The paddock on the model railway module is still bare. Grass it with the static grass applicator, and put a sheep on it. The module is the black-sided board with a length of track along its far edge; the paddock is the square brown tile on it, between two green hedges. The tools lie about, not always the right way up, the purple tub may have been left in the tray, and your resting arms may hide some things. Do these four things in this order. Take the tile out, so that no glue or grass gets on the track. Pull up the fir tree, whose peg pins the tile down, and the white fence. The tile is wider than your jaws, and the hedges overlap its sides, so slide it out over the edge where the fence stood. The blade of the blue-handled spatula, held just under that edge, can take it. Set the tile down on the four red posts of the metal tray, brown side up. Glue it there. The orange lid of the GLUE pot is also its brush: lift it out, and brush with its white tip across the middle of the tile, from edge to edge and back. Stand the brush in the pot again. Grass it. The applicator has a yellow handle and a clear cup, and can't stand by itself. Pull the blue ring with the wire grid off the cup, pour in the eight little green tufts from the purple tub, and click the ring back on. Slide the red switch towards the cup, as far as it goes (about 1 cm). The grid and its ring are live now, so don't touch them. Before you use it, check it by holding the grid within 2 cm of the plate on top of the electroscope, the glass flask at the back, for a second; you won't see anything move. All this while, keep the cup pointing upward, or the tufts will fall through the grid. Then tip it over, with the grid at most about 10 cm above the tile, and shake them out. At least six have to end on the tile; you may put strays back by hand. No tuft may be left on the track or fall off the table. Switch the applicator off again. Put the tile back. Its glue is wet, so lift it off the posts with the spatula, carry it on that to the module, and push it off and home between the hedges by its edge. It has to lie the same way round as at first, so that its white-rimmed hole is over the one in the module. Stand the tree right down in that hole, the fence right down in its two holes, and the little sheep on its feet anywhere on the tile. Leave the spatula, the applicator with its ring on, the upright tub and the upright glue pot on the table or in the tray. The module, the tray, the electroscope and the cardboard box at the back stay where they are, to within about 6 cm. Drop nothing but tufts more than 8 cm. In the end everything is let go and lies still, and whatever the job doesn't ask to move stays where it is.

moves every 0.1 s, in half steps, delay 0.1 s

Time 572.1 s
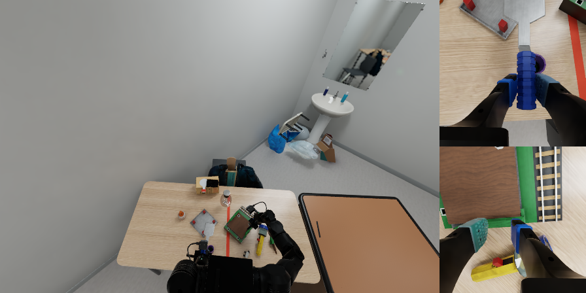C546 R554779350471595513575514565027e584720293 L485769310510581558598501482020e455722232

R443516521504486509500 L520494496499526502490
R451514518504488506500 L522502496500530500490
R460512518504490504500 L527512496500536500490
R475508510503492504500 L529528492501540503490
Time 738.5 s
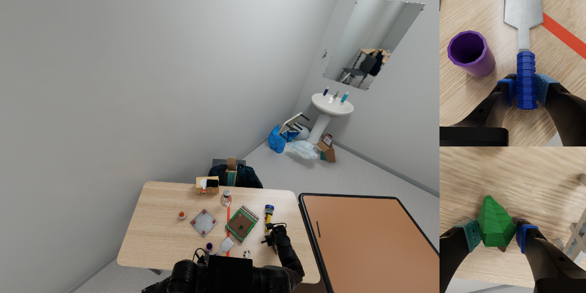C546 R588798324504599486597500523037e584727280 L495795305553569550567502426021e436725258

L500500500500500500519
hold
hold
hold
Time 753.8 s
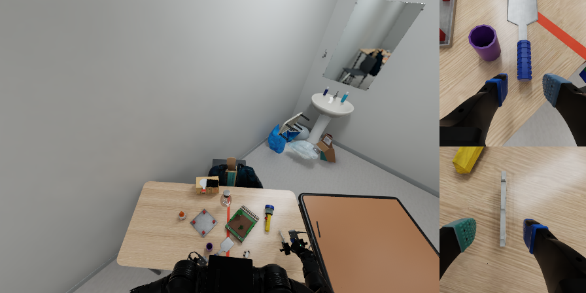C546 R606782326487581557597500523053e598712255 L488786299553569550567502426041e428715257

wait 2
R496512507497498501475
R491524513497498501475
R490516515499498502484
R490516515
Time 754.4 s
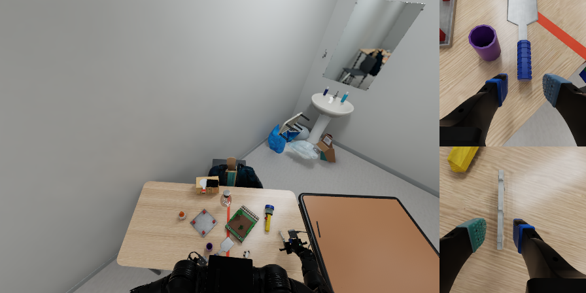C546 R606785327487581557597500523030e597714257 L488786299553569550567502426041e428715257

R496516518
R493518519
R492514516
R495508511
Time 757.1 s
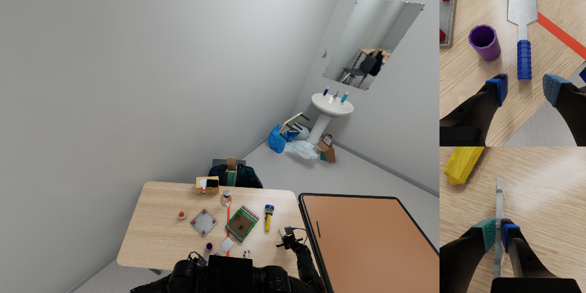C546 R604786333486581557597500523007e596716262 L488786299553569550567502426041e428715257

R462446504499490497494
R442450504499484497494
R426462505500480500494
R428474506500482500494
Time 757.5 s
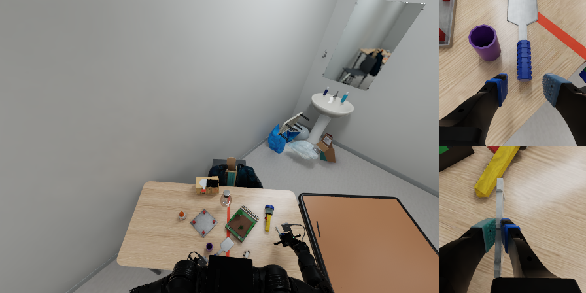C546 R594777334482581556595500531007e599711259 L488786299553569550567502426041e428715257

R428480506500482500494
R451486504500488500494
R450488506500488500494
R440486508501486498494
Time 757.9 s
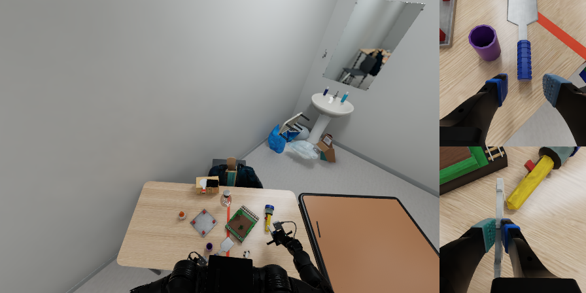C546 R584774334478582552592500540007e599711259 L488786299553569550567502426041e428715257

R422480512504484502494
R444484510502488501494
R444488510502488501494
R436490512502486501494
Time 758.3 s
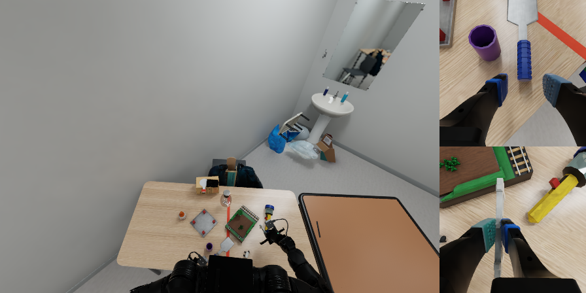C546 R572772335473582550588499548007e597713261 L488786299553569550567502426041e428715257

R418490512501482503494
R447490512502488501494
R447494512504488502494
R439502510503486499494
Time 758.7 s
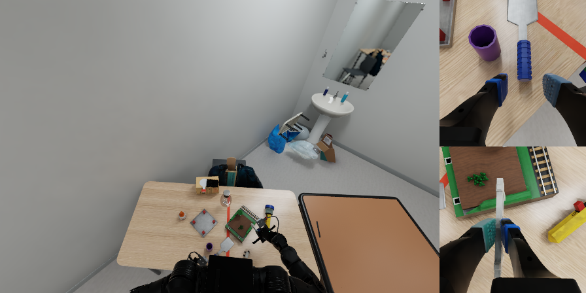C546 R560771337468582547583500556007e594718264 L488786299553569550567502426041e428715257

R420502512502482501494
R445498511502488501494
R447500512502488501494
R439508510500486500494
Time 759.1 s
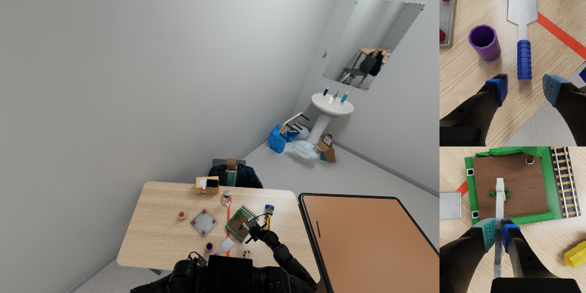C546 R549772338464582545577500563007e591723267 L488786299553569550567502426041e428715257

R426510510499484502494
R449506508500488500494
R460506509502490501494
R464510509502490501494
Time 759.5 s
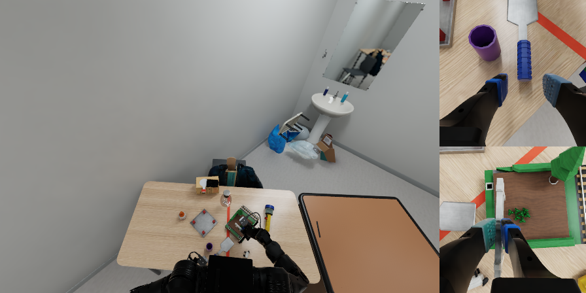C546 R537774339459582541571500570007e585727272 L488786299553569550567502426041e428715257

R463512506502492501494
R470510505502494501494
R475508505500494500494
R485504504
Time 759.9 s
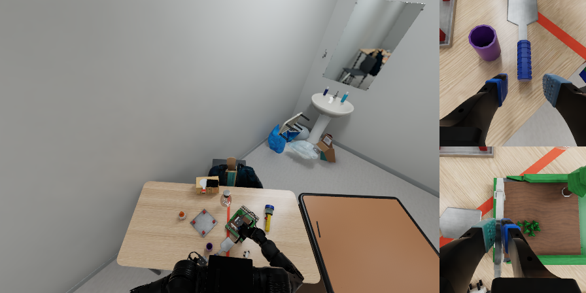C546 R531777340457582539568500574007e582729274 L488786299553569550567502426041e428715257

R489504504
R492508503500498500494
R490510502
R489510504502496501494
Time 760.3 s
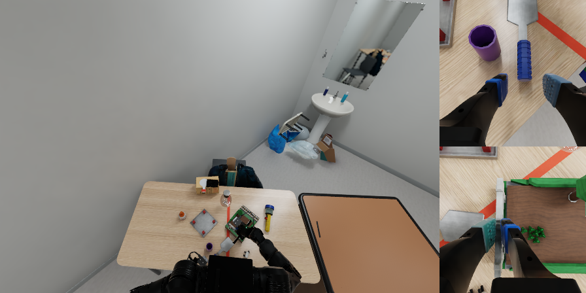C546 R529778340457582538567500574007e580730276 L488786299553569550567502426041e428715257

R489510504
R495506502
hold
hold
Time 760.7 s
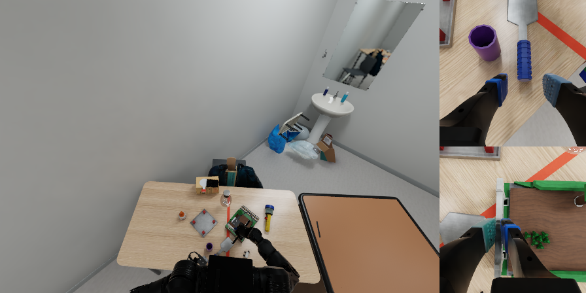C546 R527779340456581538566500575007e579731276 L488786299553569550567502426041e428715257

hold
R503504499498500499494
R504510496
R503512495498502499494
R501510494
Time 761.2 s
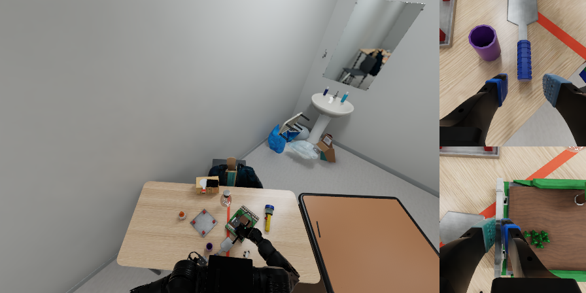C546 R528780340456582538566500575007e579731276 L488786299553569550567502426041e428715257

R498508495
R500510496
R500510496
R502510496
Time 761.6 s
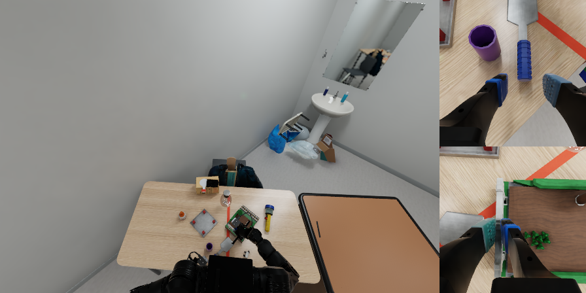C546 R528781340456581538566500575007e579731276 L488786299553569550567502426041e428715257

R500508496
R500510496
R500510496498498499494
R500510496
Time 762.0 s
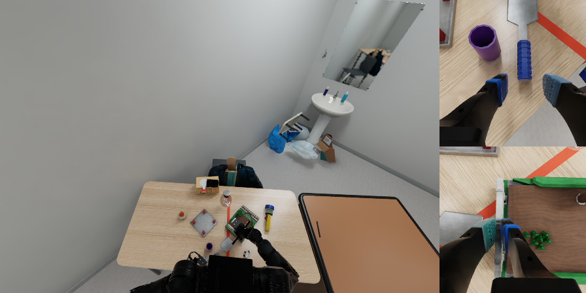C546 R528782340457582538566500575007e579731276 L488786299553569550567502426041e428715257

R499508497
R499512497
R499514497
R498514499
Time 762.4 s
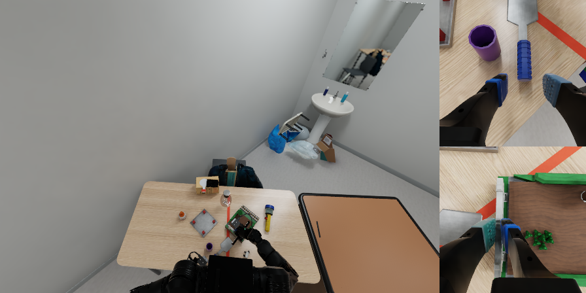C546 R528784340457582538566500575007e578732276 L488786299553569550567502426041e428715257

R500512500
R501510498
R500506500
R500506500
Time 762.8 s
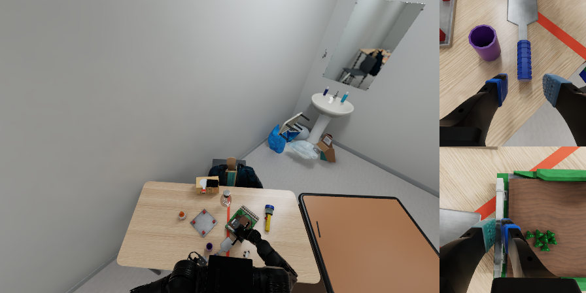C546 R528786340456582538566501575007e578732276 L488786299553569550567502426041e428715257

R500508500
R500500500
R500500500500500500494
hold
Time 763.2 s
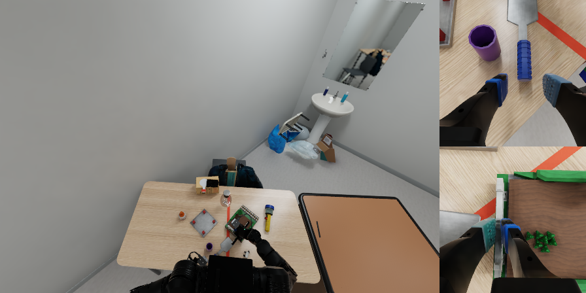C546 R527786341456581538566501575007e577732277 L488786299553569550567502426041e428715257

hold
R501502498500500500540
R501502498500500500540
R501500498500500500540
R500500500500500500524
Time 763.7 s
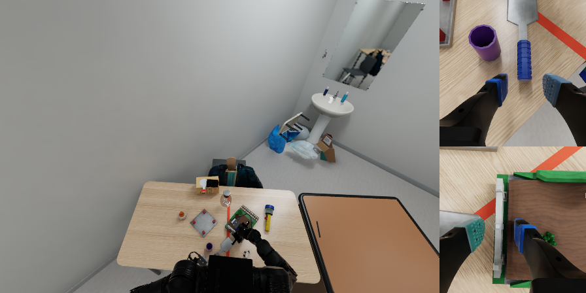C546 R527786341456581538566501575048e577732277 L488786299553569550567502426041e428715257

R500500500500500500510
hold
hold
hold
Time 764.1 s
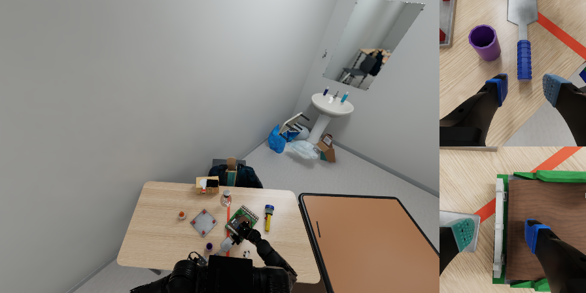C546 R527786341456581538566501575057e578732276 L488786299553569550567502426041e428715257

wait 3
R509490496498502499500
R519480489
R525468481
R531464473501500503500
R533472465504496509500
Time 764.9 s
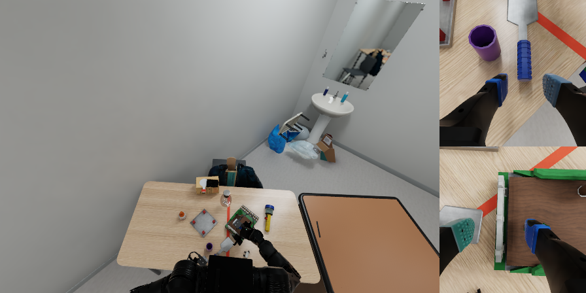C546 R531780338455581538566501575057e582729273 L488786299553569550567502426041e428715257

R541482458508492511500
R547508447509488513500
R548526444510486516500
R541532454504492509500
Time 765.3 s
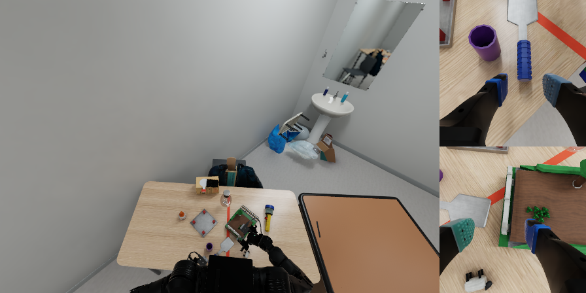C546 R538779330442571541559501581057e590724266 L488786299553569550567502426041e428715257

R539532453504492511500
R537530449509486518500
R540534451504488511500
R538536450504488513500
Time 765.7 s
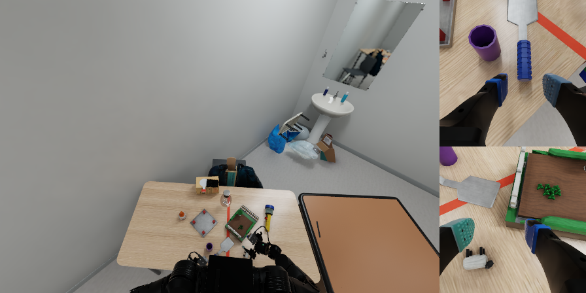C546 R545784322434564540552501585057e592721262 L488786299553569550567502426041e428715257

R531526455510486521500
R531530460503492513500e502498514
R525522472504494511500e500500518
R522514482509492509500
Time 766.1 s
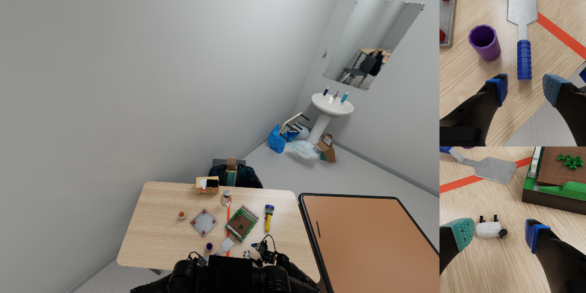C546 R549788313422551536544504590057e592721263 L488786299553569550567502426041e428715257

R526518484508494506500
R517514484506496505500
R513510488504496504500
R511506492504496504500
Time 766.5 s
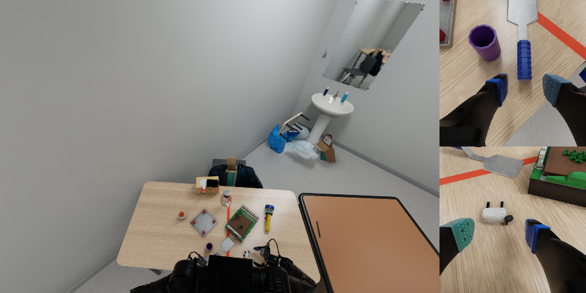C546 R554791309419547535541501591057e591722265 L488786299553569550567502426041e428715257

R509508496
R507508495503498504500
R508506493504496504500
R508506493
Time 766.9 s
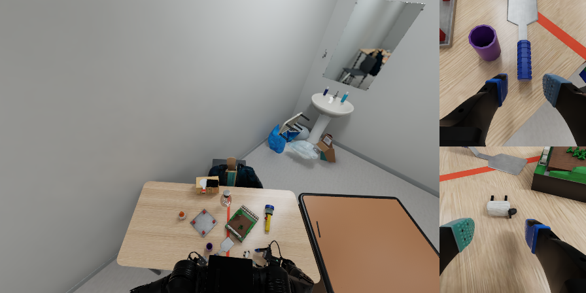C546 R555792307417544534539501592057e590724266 L488786299553569550567502426041e428715257

R504504497
hold
hold
hold
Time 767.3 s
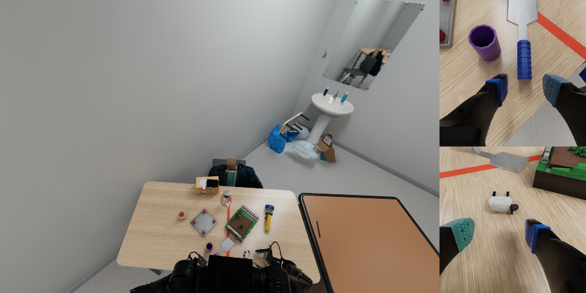C546 R556792307417544534538500592057e589725267 L488786299553569550567502426041e428715257

R487508507
R476514513
R468516515
R473514513
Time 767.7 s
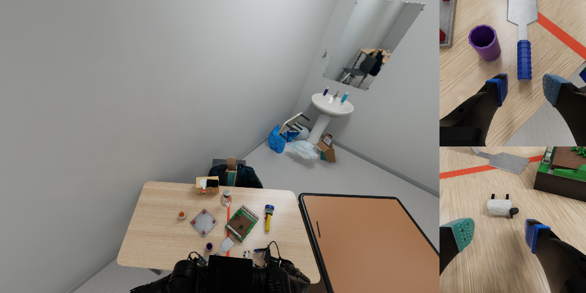C546 R552794309417543534538500592057e587726268 L488786299553569550567502426041e428715257

R479512512502498501500
R484510510
R487506507
R490504506
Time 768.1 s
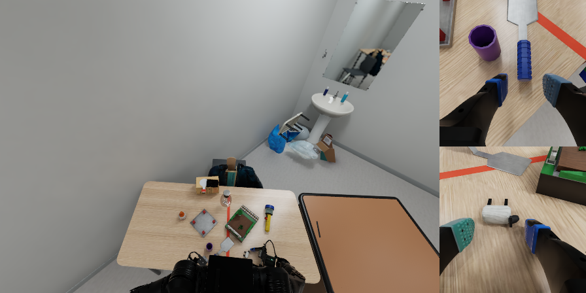C546 R549796310416543534538500593057e584729270 L488786299553569550567502426041e428715257

R488506505
R487508507
R488506505
R494504504
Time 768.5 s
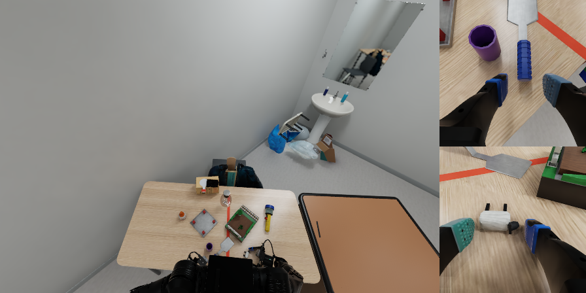C546 R546797311416542534538500593057e583730271 L488786299553569550567502426041e428715257

hold
hold
hold
hold
R500502500498500499460
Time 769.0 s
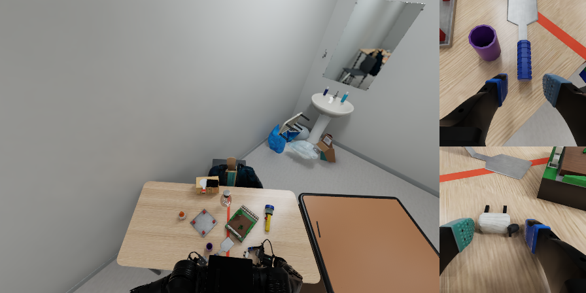C546 R546797311416542534538500593057e582730271 L488786299553569550567502426041e428715257

R500502500498500499460
R500502500500500500460
R500502500500500500460
R500502500498500499460
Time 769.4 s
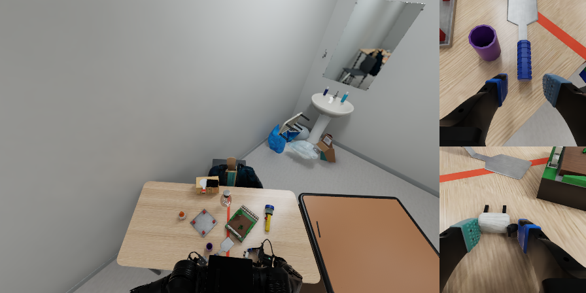C546 R546797312416542534538500593041e582730271 L488786299553569550567502426041e428715257

R501502498499500497460
hold
hold
hold
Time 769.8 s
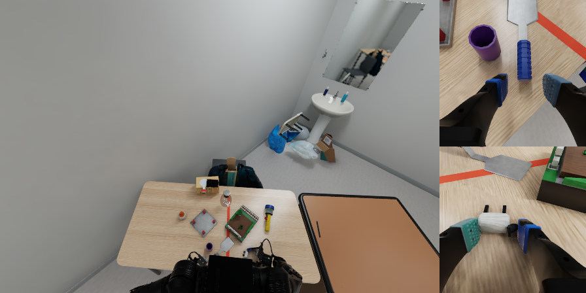C546 R545797312416542534537500593041e583730271 L488786299553569550567502426041e428715257

hold
R503486499
R504472500499502502490
R505452498
R499440497
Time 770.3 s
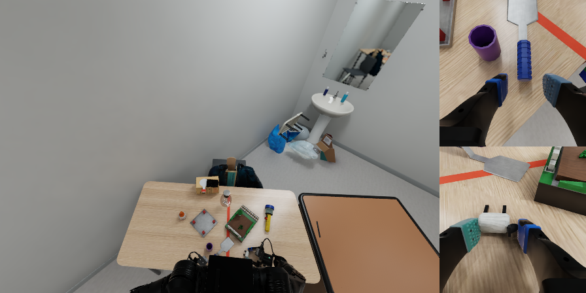C546 R546794312417544534538499592041e587726268 L488786299553569550567502426041e428715257

R497440501496500498490
R497446501491502491490
R497458505488502483490
R497470505487502478490
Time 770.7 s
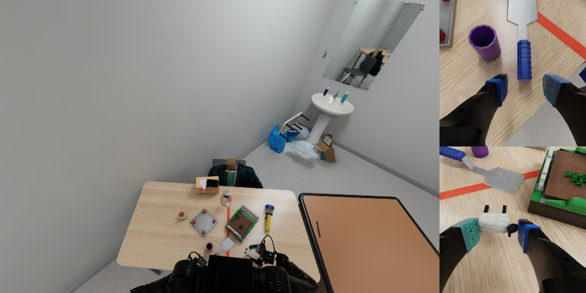C546 R547785313422554533540501592041e594719264 L488786299553569550567502426041e428715257

R499476511484502474490
R497478514485502472490e521468513
R497478519486504470490e518474518
R496480521486504470490
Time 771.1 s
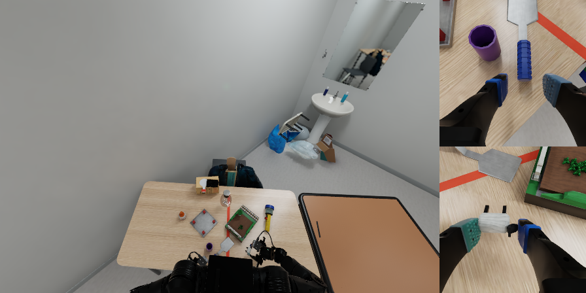C546 R548784314436572528543503590041e597714264 L488786299553569550567502426041e428715257

R494480521485504472490
R489480521485504472490
R488480532487502473490
R486480538486502475490
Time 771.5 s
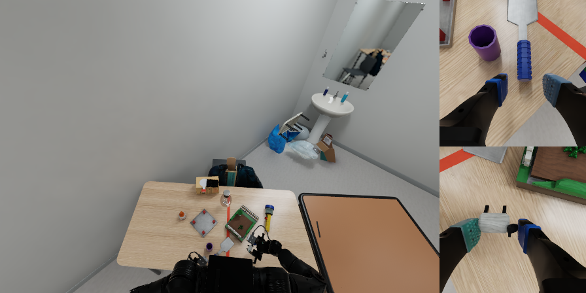C546 R550783317458589518547504588041e597713268 L488786299553569550567502426041e428715257

R490482551485502472490
R491484563486504470490
R491484572486504470490
R490484573485504472490
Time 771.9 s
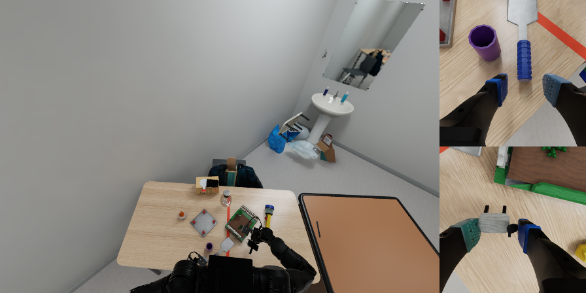C546 R551781327484599505551504586041e590719280 L488786299553569550567502426041e428715257

R489482575485502472490
R489482575486502470490
R490484573487500471490
R492488565488500474490e436472582
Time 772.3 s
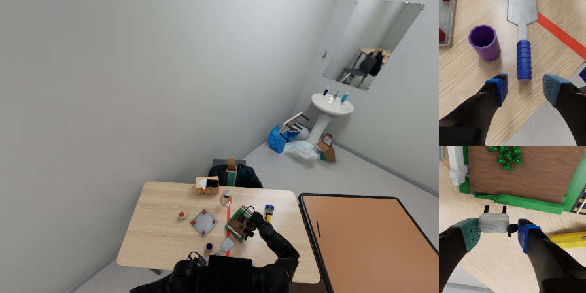C546 R552779338505600494554502584041e580721294 L488786299553569550567502426041e428715257

R495492547493500483490e457470559
R497500537496500487490
R495510529496502489490
R493512523496500491490
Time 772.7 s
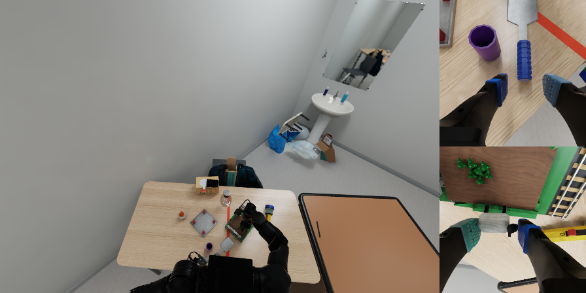C546 R553779347520597487556500583041e570718306 L488786299553569550567502426041e428715257

R489512517
R492514512
R495516506500500500490
R495514506
